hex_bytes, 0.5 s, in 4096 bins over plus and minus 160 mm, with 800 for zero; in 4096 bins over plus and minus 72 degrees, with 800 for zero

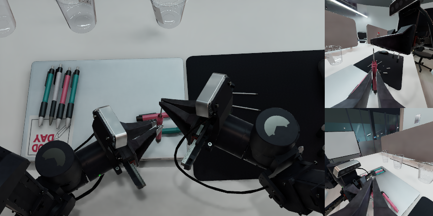R -6 675 336, -88 -1 47, 47 13 87, 3. L -29 741 327, 86 -3 51, 51 -7 -86, 9. Camera 849, -2 90 44, 100 2 0

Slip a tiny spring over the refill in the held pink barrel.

7B27F3804800800800FFF800800800800800800FFF
